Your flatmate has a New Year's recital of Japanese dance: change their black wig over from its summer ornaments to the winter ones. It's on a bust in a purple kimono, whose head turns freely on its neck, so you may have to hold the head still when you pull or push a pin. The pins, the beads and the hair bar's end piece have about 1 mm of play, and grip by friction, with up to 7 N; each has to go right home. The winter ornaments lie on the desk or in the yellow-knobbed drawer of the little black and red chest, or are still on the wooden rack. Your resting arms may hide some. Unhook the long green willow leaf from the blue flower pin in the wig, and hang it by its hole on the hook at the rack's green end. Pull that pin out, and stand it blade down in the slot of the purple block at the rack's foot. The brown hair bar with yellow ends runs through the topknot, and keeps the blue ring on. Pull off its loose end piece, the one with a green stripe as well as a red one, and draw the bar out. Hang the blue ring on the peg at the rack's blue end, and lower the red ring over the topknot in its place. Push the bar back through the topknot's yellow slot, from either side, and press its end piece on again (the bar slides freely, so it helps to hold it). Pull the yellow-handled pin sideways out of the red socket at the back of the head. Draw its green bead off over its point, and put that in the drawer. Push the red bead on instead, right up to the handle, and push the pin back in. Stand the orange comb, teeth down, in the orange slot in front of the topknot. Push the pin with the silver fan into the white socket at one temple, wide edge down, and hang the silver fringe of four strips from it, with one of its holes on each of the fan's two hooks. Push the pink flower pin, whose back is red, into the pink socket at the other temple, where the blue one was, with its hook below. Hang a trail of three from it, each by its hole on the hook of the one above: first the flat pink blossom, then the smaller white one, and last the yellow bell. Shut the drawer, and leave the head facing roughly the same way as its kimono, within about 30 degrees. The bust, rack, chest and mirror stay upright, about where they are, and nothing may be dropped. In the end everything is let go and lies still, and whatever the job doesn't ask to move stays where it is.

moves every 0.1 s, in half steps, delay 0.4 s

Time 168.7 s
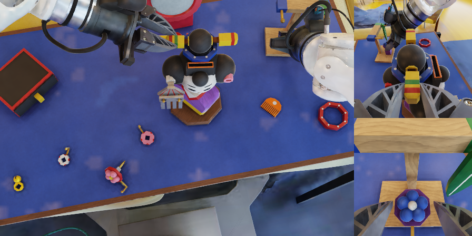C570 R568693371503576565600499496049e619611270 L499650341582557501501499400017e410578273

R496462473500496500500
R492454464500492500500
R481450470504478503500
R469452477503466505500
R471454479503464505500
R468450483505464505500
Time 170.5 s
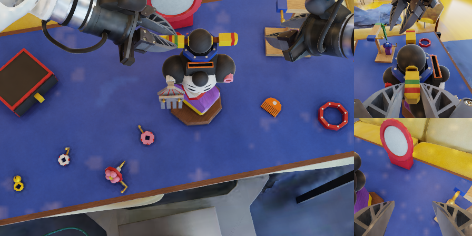C570 R548659353446568550572506569045e630587255 L499650342582557501501499400017e410578273

R475476492505466505500
R475476492505466505500
R475480492505466505495
R475482492505466505495
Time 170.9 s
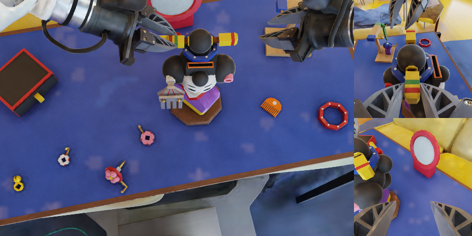C570 R542653350432565535550506586041e629590257 L499650342582557501501499400017e410578273

R488490500502480502500
R490488500502484502500e486528522
R485488495504478503500
R483490495504480503500
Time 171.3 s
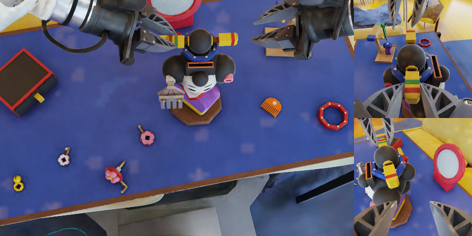C570 R536649346423561517525504597038e627595263 L499650342582557501501499400017e410578273

R492494499502490502500
R494494499502490502500
R490494496502486500500
R488492496502484502500
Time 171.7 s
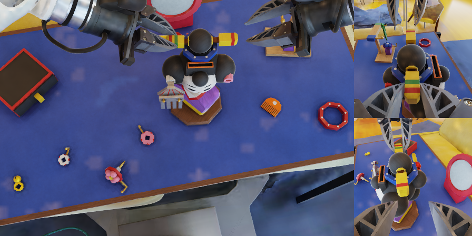C570 R533647345420560506509503600036e623600269 L499650342582557501501499400017e410578273

R488492496502484502500
R492496499502488500500
R496496499502494500500
hold
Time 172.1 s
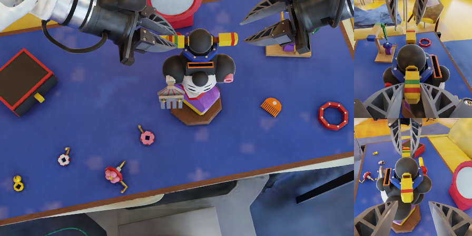C570 R531646344419558499500502600036e621603273 L499650342582557501501499400017e410578273

hold
hold
R490508496501502496494
R481514495503504494494
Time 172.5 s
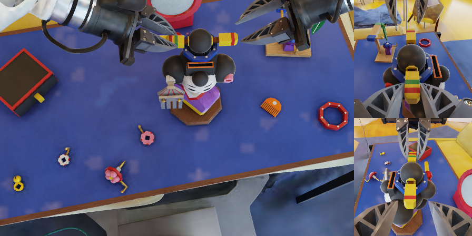C570 R529645344419558494493501600036e619604276 L499650342582557501501499400017e410578273

R479512490
R485512491501502496500
R488512496501502496494
R488510496500500498494
R488512496
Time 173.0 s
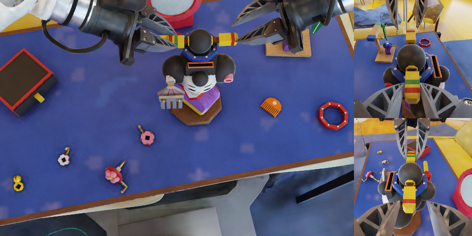C570 R527646343420559496495499600031e619604275 L499650342582557501501499400017e410578273

R488512496
R490510496
R494506497500500500474
R498504498500500500474
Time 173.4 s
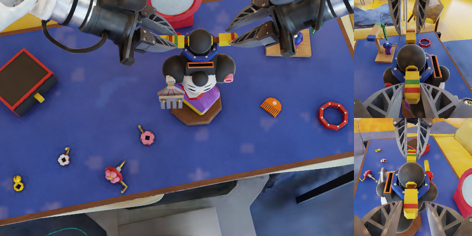C570 R524648343421561497496499600026e619604275 L499650342582557501501499400017e410578273

R498502498500500500484
R498502498500500500484
R498502498498500500484
hold
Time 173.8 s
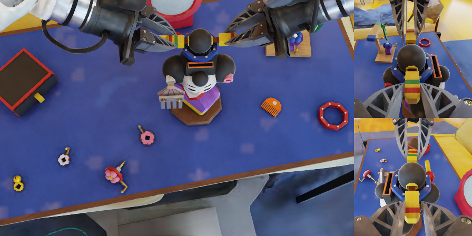C570 R523649343421561497496499600016e618605276 L499650342582557501501499400017e410578273

hold
hold
hold
L492500501
L484500499
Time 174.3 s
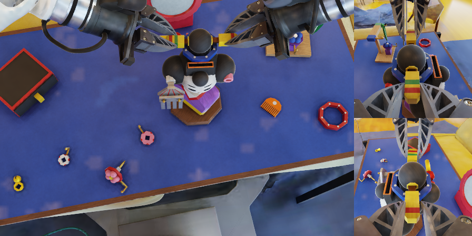C570 R523649343421561497496499600016e618605276 L499650342582557501501499400017e410578273

L480500501
L477500502
L475500502
L478500500
L476498500
L474498500
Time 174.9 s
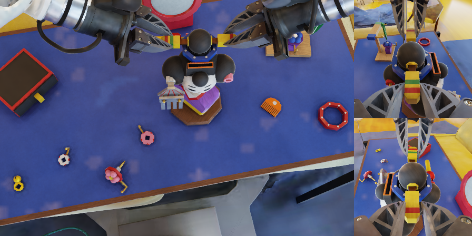C570 R522649342421561497496499600016e618605276 L496650341582557500501499400017e410578273

L475498502
L486498502
L488498500
L486498500
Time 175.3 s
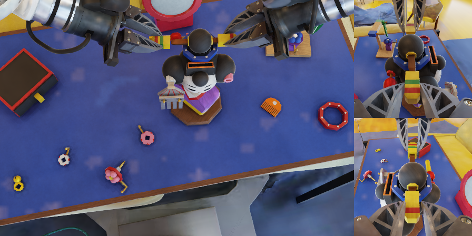C570 R523649342421561497496499600017e618605276 L492650341582558500501499400017e409578271

L484498499
L484498499
L484498499
L489498502
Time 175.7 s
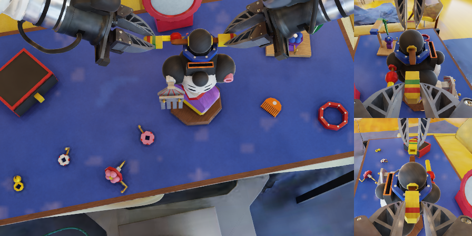C570 R523649342421561497496499600017e618605276 L488650341582558501501499400017e408578270

L496498501
hold
hold
hold
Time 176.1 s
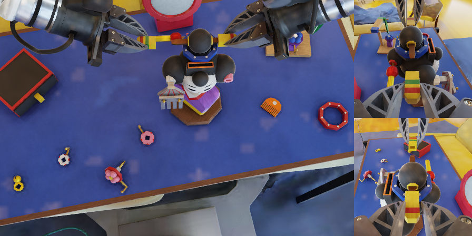C570 R523649342421561497496499600017e618605276 L485650341582558501502499400017e407578269

R508500501500500500509
R516500503
R520502503
R518500503
R530500503
R542500503
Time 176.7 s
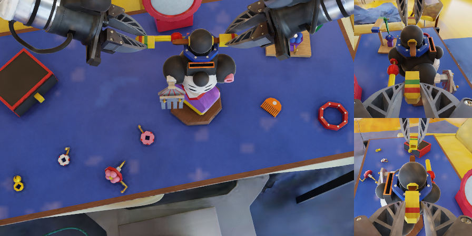C570 R524649342421561497495499600017e619605276 L485650341582558501502499400017e407578269

R548500506
R546498506
R526498504
R524500504
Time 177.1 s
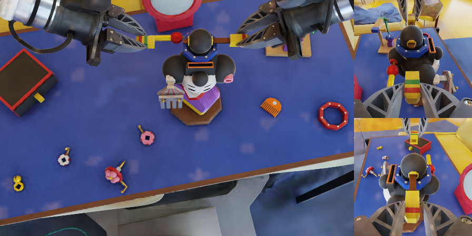C570 R529649342421561496495499600017e620603274 L485650341582558501502499400017e407578269

R528498503
R530498505
R515498505
R512498504
